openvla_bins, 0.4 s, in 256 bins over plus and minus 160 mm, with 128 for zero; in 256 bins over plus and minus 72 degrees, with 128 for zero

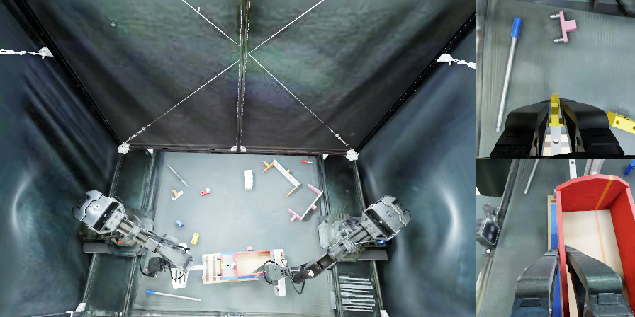R 65 439 1010, -85 26 45, -6 -91 41, 5. L -232 436 1054, -28 46 84, -6 -89 46, 8. Camera 1235, 2 -45 -89

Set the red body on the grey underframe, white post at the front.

127 126 126 128 127 129 0 128 128 128 128 128 128 0
